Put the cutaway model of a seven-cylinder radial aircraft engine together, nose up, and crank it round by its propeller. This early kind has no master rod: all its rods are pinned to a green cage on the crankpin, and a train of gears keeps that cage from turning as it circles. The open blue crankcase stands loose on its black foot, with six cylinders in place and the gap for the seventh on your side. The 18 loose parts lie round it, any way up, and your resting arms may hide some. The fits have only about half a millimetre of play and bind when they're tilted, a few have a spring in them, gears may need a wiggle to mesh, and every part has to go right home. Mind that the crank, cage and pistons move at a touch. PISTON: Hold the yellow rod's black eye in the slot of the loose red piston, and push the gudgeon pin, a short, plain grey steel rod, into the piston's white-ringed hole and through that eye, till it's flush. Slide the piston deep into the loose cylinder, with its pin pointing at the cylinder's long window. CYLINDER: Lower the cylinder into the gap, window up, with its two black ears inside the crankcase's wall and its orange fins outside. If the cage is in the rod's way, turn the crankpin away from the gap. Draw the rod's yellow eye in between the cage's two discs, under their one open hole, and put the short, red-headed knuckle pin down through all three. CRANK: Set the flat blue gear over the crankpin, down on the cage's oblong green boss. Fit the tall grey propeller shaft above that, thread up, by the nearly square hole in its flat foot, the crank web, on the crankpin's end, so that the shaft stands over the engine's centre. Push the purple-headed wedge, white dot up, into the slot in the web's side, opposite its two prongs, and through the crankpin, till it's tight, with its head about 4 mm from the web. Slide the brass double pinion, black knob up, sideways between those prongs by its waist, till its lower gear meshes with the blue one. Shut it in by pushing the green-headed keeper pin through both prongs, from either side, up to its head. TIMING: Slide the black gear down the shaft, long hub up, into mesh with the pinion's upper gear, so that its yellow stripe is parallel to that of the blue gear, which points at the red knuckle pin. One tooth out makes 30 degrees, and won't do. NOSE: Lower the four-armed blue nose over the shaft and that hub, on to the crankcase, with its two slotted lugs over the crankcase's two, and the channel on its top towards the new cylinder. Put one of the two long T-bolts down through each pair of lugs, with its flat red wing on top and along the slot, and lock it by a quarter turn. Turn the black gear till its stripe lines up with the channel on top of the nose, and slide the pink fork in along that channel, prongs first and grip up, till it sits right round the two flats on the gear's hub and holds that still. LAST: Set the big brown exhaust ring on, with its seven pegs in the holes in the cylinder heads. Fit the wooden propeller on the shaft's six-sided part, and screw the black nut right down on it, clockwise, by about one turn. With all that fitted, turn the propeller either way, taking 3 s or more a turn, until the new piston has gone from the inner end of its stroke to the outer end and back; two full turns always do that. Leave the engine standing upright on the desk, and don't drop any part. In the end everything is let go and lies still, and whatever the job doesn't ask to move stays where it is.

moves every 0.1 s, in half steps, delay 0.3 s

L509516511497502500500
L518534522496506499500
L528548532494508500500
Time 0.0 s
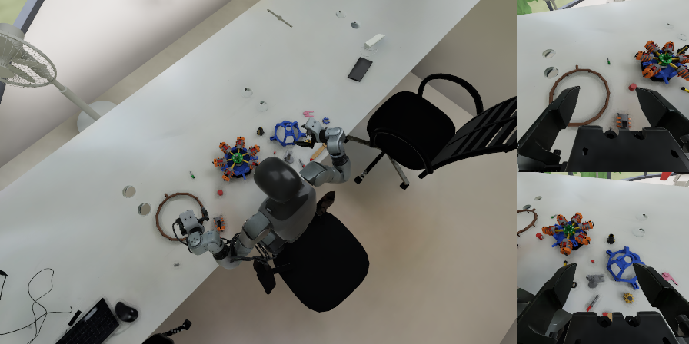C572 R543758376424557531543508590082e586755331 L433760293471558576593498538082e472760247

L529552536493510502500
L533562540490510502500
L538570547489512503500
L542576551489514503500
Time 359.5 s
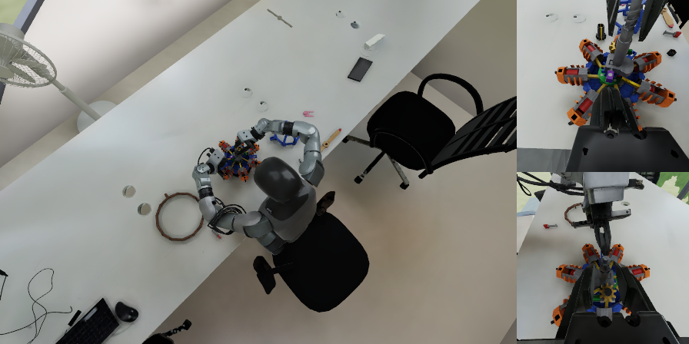C572 R473772362427550454447501585027e550738368 L464785358557561555570499429000e455748289

L506508503
L504506501
L503506500
L503506500
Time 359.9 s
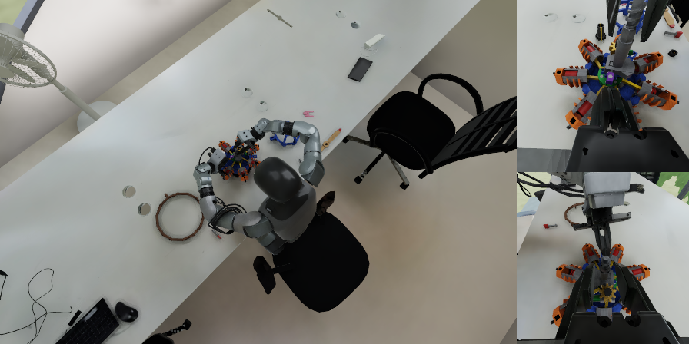C572 R473772362427550454447501585027e550738368 L465786358557561555570499429000e456748290

L503506500
hold
hold
R500500500500498500473
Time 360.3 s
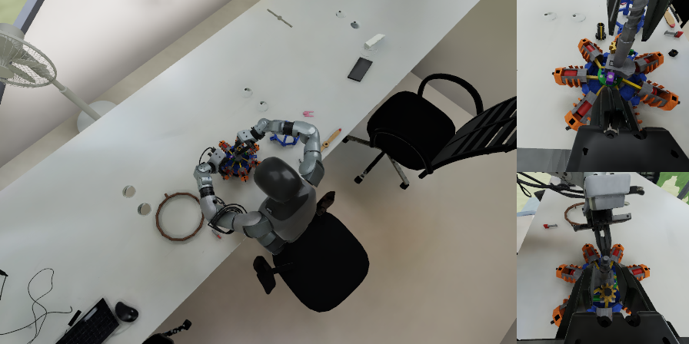C572 R473772362427550454447501585027e550738368 L465786358557561555570499429000e456748290

R500500500500498500473
R500500500500498500485
R501500501500500500488
R500500500500500500488
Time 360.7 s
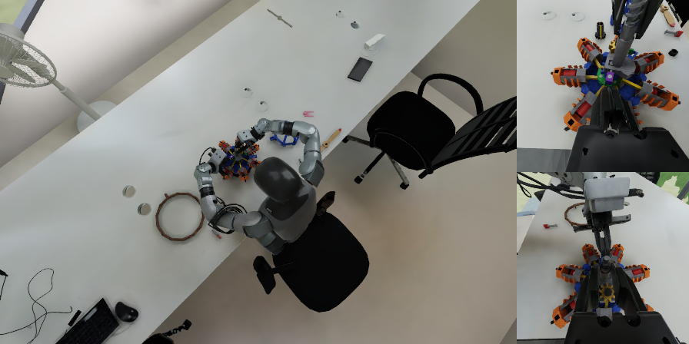C572 R473772362427550453446501584013e550738368 L465786358557561555570499429000e456749290

R501502501500500500488
hold
hold
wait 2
L501500501
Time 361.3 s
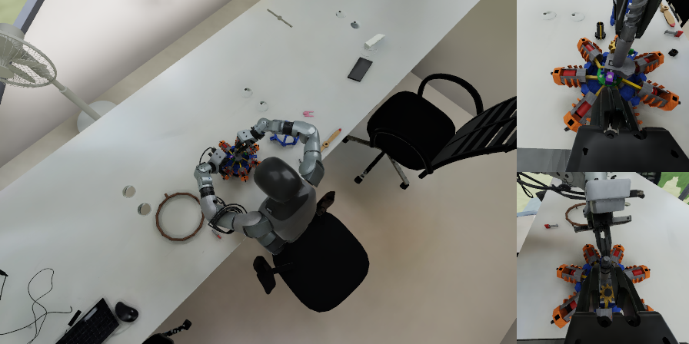C572 R473772362427550453446501584013e549738368 L465786358557561555570499429000e456749290

L506500503
L507500504
R499500499 L507500504
L509498505
R497500497 L509498505
R496500499 L511498505
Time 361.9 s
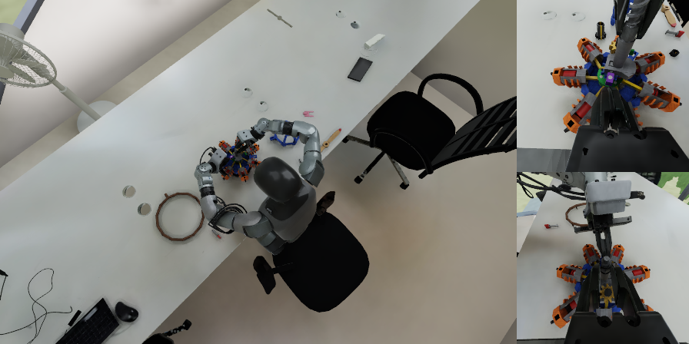C572 R473772362427550453446501584013e549738368 L466787359556561555570499429000e456749290

R496500499 L513496507
R494500497 L516496507
R494500497 L517496508
R496500496 L517494508
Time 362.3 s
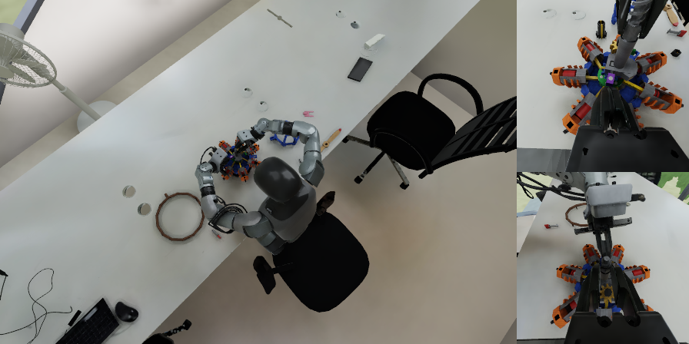C572 R473772362427549453446501584013e549738368 L466787359555562555571499430000e456749291

R496500496 L516494507
R496500496 L516494507
R496500496 L514494505
R497500497 L514494505
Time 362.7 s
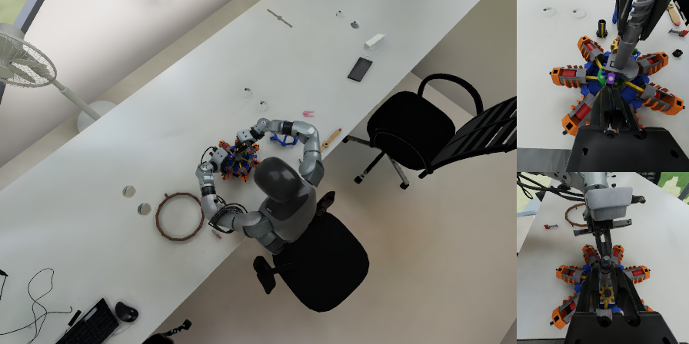C572 R472772362427550453446501584013e549738368 L466787360555563555572499430000e456749291

R497500497 L514494505
R496500496 L514494505
R496500496 L514494505
R497500497 L514494505
R496500496 L516494507
R496500496 L517494508
R494500494 L520494508
R494500494 L521494509
R494500494 L523492511503506497500
R494500494 L526492511503506497500
R494500494 L526492511503506497500
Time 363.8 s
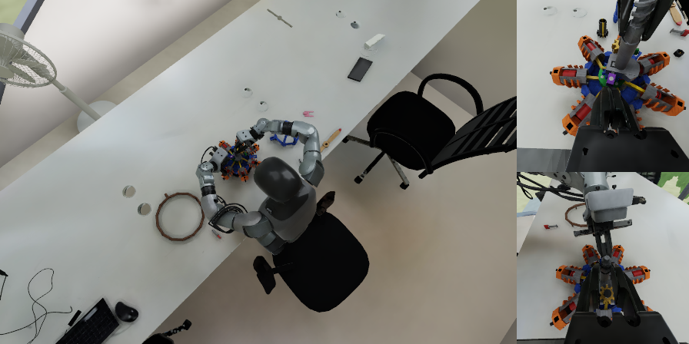C572 R472772362427550453446501584013e549738368 L466788360554564555572499431000e456749291

R494500494 L526492511504506496500
R494500494 L526492511504508496500
R494500494 L527490509506508497500
R494500494 L526490511507508496500
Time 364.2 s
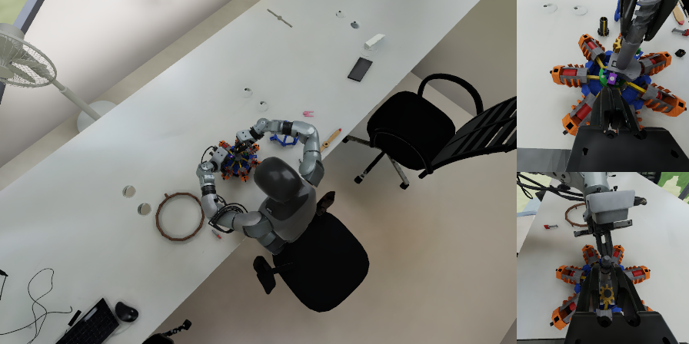C572 R472772362427550453446501584013e549738368 L466788360553565555573498432000e456748291

R494500494 L526488508507508496500
R494500494 L526488508507508496500
R494500494 L526488508506508494500
R497500497 L516488501506508494500
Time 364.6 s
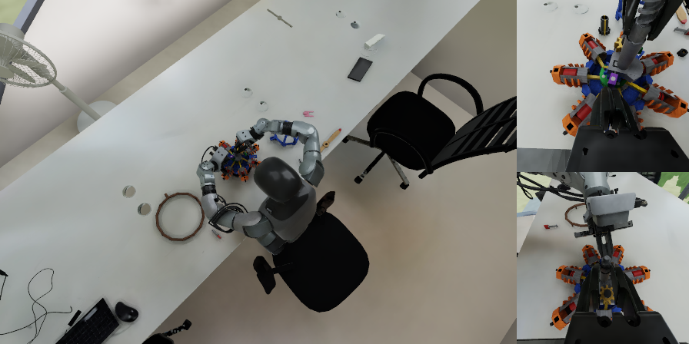C572 R472772362427550453446501584013e549738368 L466788360552565555573499432000e456748292

R501500499 L504488496504506496500
R503500500 L500488492504506496500
R503500500500500500514 L494482489503504497500
R503500500500500500506 L488478486
L481478482
L478480482
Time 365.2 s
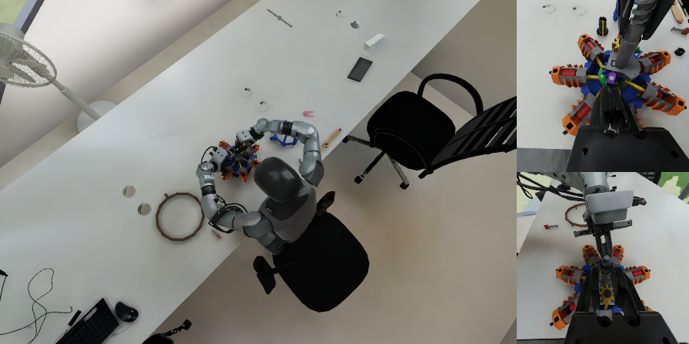C572 R472772362427550453446501584014e549738368 L466787359555564554571499430000e456748291

L480482486
R500500497500500500505 L488486492
R500500497500500500505 L491490497
L493494499
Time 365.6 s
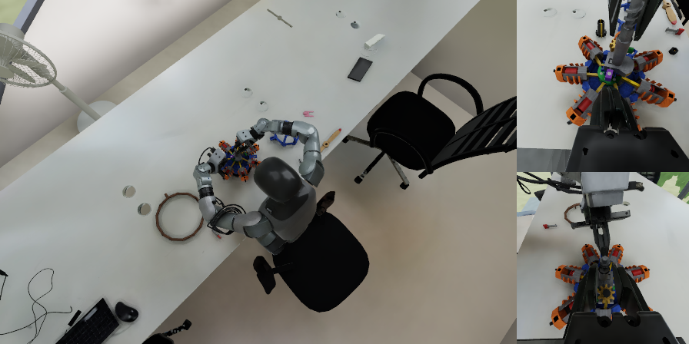C572 R472772362427550454447501585019e549738368 L463785357555564554571499429000e455747289

L493494499
L493496499
L493496499
R504496504 L496496499
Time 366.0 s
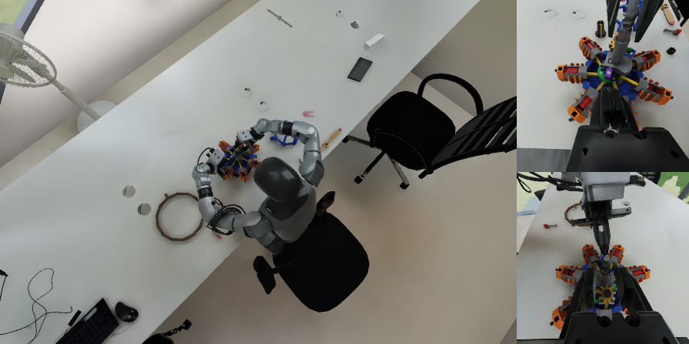C572 R472772362427550454447501585023e549738368 L463784356555563554571499429000e454747288

R510492507 L496498499
R513490507
R511488505
R509488505
R507486504
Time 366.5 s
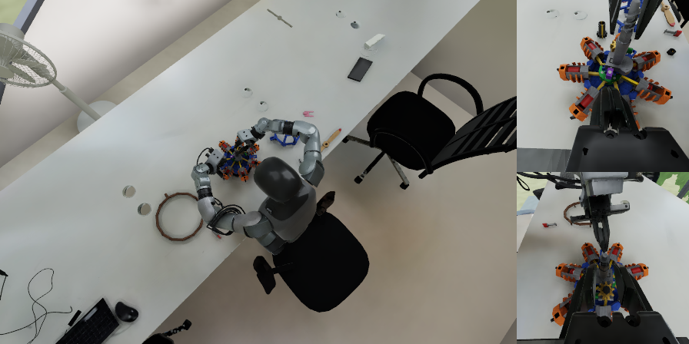C572 R474772363427551454447501585023e550737368 L462783356555563555571499430000e454746288

R506488503
R503488503
R503490503
R504490504
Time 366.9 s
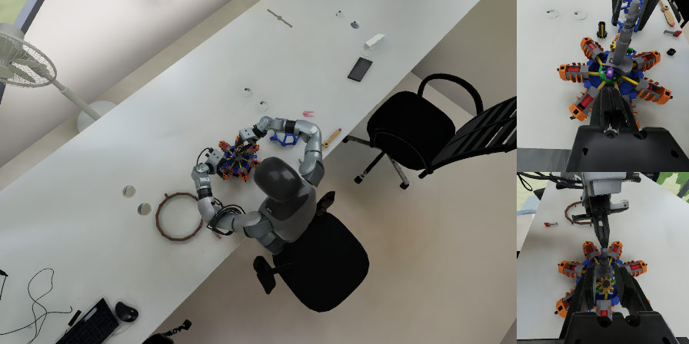C572 R476771364427551454447501585023e552736368 L462783356555563555571499430000e454746288

R504488504
R504488504
R504490504
R504490504
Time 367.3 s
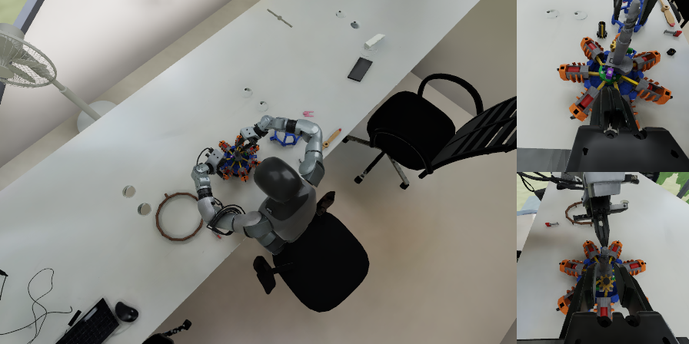C572 R477770365427551454447501585023e553735368 L462783356555563555571499430000e454746288

R504490504
R504490504
R506490503
R506490503
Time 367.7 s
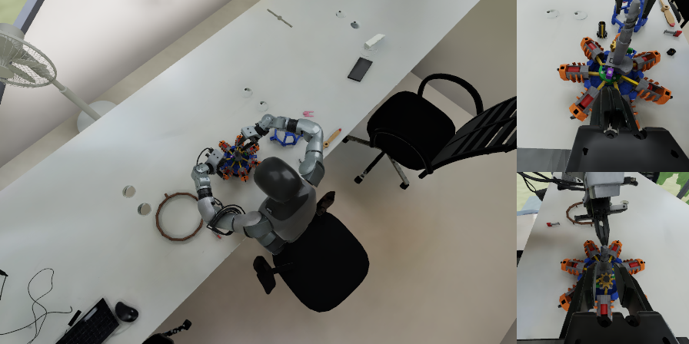C572 R478769366427551454447501585023e554735368 L462783356555563555571499430000e454746288

R503490503
R499492501
R497494500
R499494501
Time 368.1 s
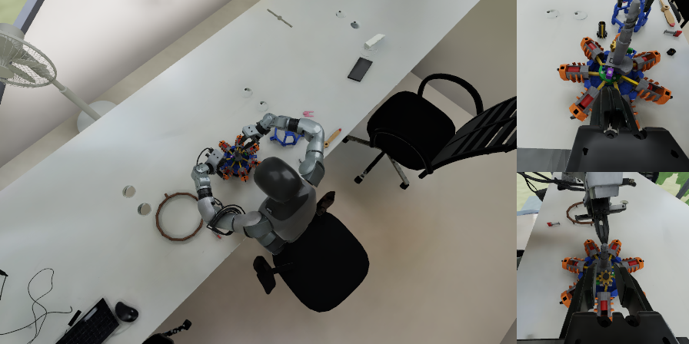C572 R479769366427551454447501585023e554734368 L462783356555563555571499430000e454746288

R499494501
R499494501
R499496501
hold
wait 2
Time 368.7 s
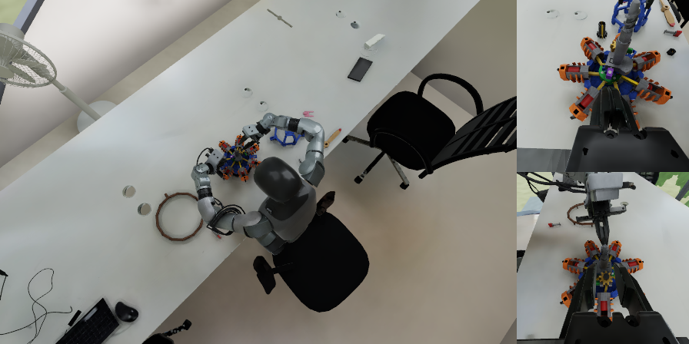C572 R479768366427550454447501585023e555734368 L462783356555563555571499430000e454746287

hold
R512512517501508493500 L483492486494488494500
R523524533502518486500 L467486474488478489500
R534536549504526479500 L455478463485472483500
R538544553505530477500 L457478461484470479500
R547554561505536472500 L444472452481462476500
R556562575506542467500 L435468444477458472500
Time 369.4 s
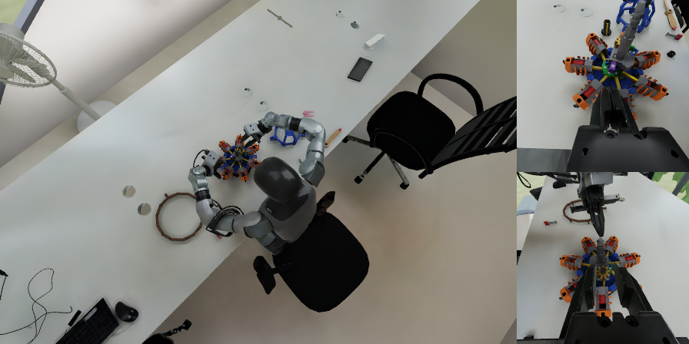C572 R482770371426555461454502589023e556733368 L457781353552564557578493438000e453744284

R557562576505542466500 L435468444480458472500
R557562576506542467500 L439468451481460474500
R542544551505528477514 L445474456482464478500
R528526529502516486514 L448476459484468479500
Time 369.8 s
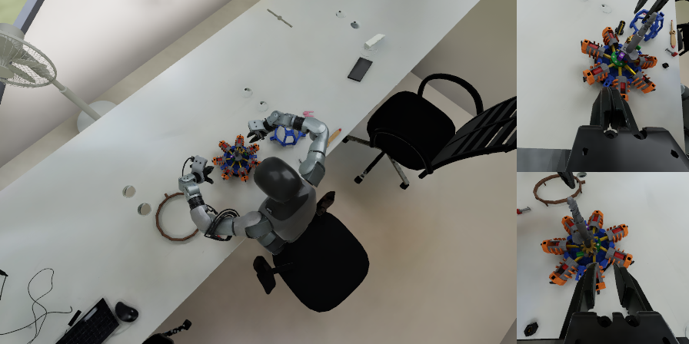C572 R490779382430568478475505597023e559732368 L446776343546564562588475460000e451740279

R525526529502516486511 L468488472488480486500
R534534543504522482500 L485498483493490493500
R542542554507530476500 L498506493496496496500
R545544560508532474500 L498504496
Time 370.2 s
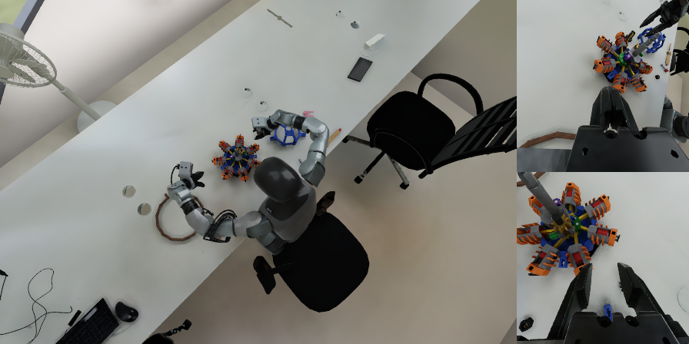C572 R495784389434575489489505599037e559733368 L437771337542564565590462479000e450736277

R545544560508532474500e483520500 L500504497
R545544557508530474500e479524499 L500504497
R531526540505518483500 L500504497
R520512525504510490500 L499504499
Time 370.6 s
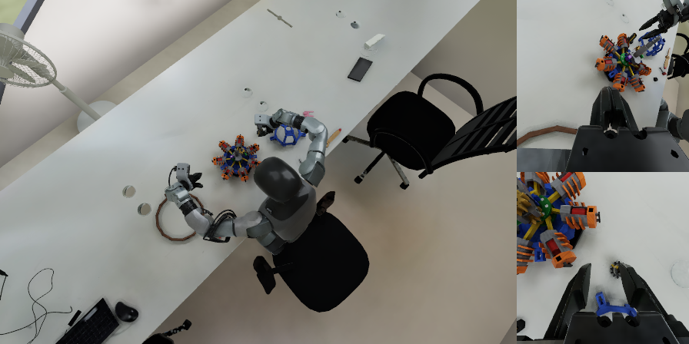C572 R501792398443582501507504600039e557734368 L437771336542564565590461481000e450735277

R510504510503502494500 L499504499
R502500504
R503502503
hold
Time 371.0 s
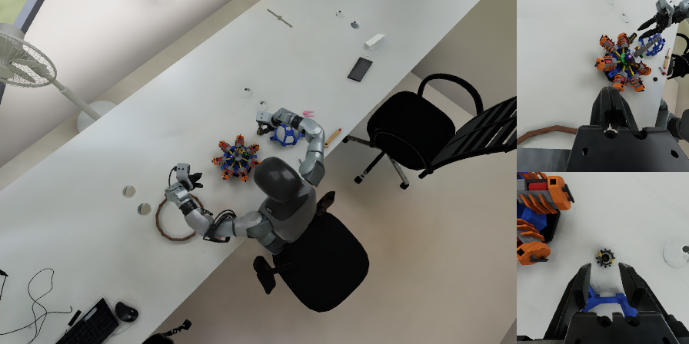C572 R505795402449586507516501599039e555736368 L437771336542564564590461481000e450735277

hold
hold
hold
hold
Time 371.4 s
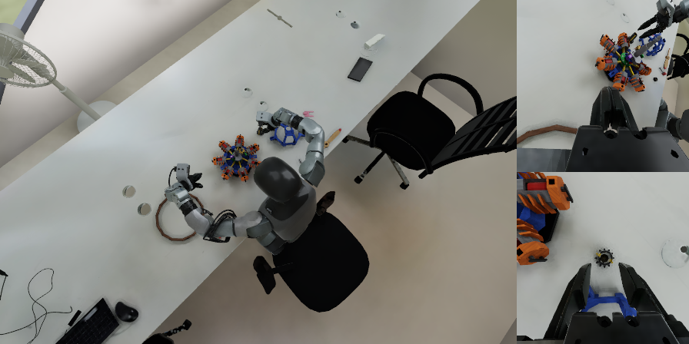C572 R505795403450586508516500599039e555736368 L437771336542564564590460481000e450736277

hold
R497506500
R494512500
R493516502
R493514504503500500500
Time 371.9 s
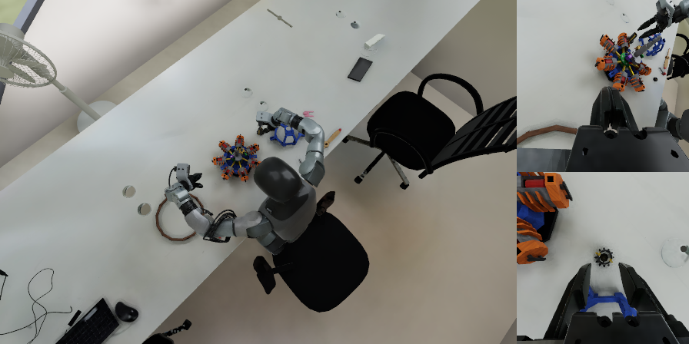C572 R505795403450586508516500599039e555737368 L437771336542564564590460481000e450736277

R493512504
R494506503
R496506504
R497506503
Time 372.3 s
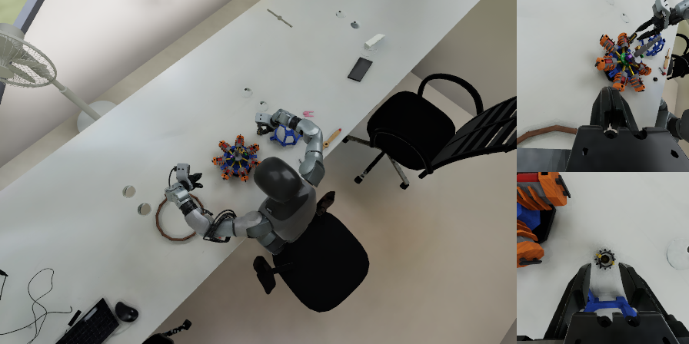C572 R504798403451587507515500599039e553738367 L437771336542564564590460481000e450736277

R494508503
R496506502
R496508502
R496506502
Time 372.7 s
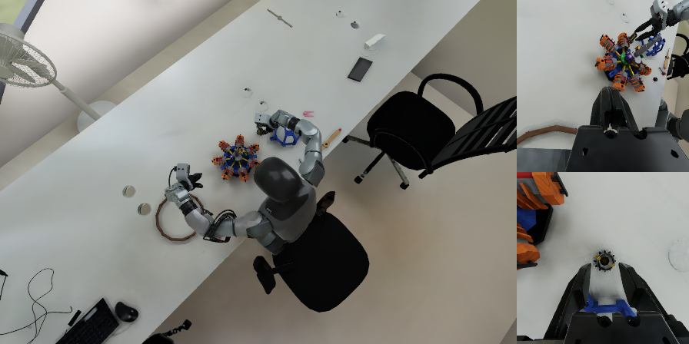C572 R503799403451587508516500599039e552739367 L437771336542564564590460481000e450736277

R496506502
R496506502
R494506500
R494506500
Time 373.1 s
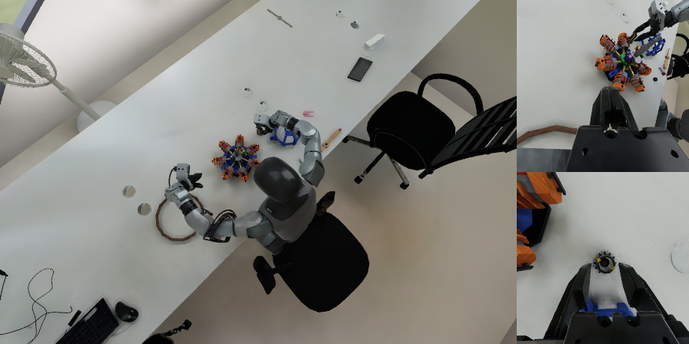C572 R503801403451587508516500599039e551740367 L437771336542564564590460481000e450736277

R494506503
R496508502
R496508502
R496504502
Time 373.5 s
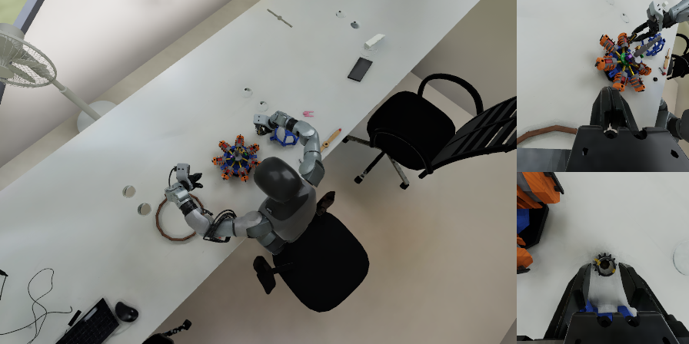C572 R502802403451587508516500599039e549741367 L437771336542564564590460481000e450736277

hold
hold
hold
hold
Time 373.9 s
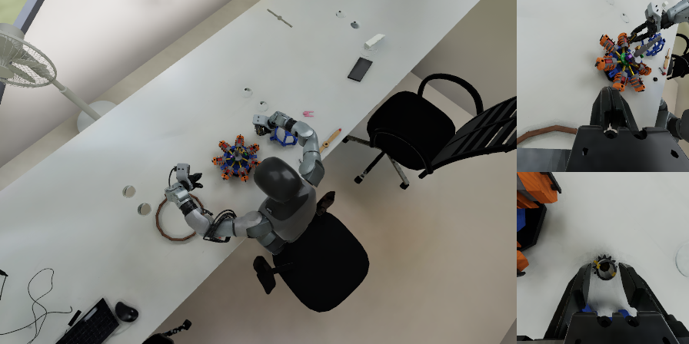C572 R501803404451587509516500599039e548741367 L437771336542564564590460481000e450736277

hold
R499500499500500500461
R500500500500500500461
R500500500500500500475
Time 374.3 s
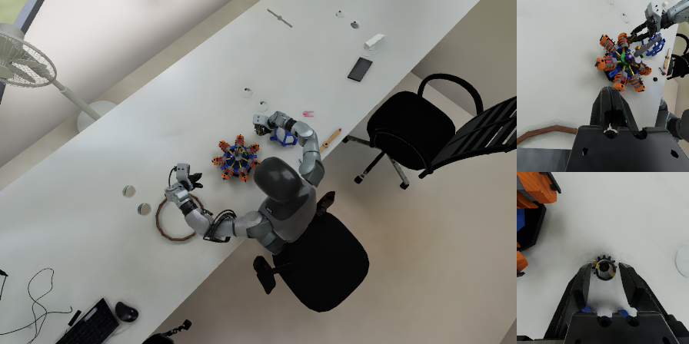C572 R501803404451587509516499599039e548741367 L437771336542564564590460481000e450736277

R500500500500500500476
R500500500500500500476
R500500500500500500476
hold
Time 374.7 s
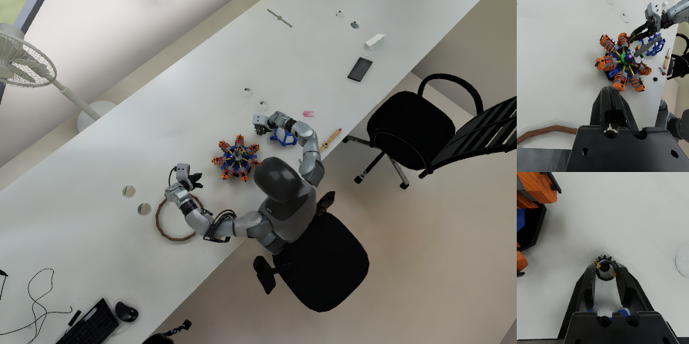C572 R501803404451587508516499599025e549740367 L437771336542564564590460481000e450736277

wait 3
R499474499
R499448499
R496428490500494500490
R487424482499490501490
R484424476496486502490
R484424474496484502490
R485426475497484500490
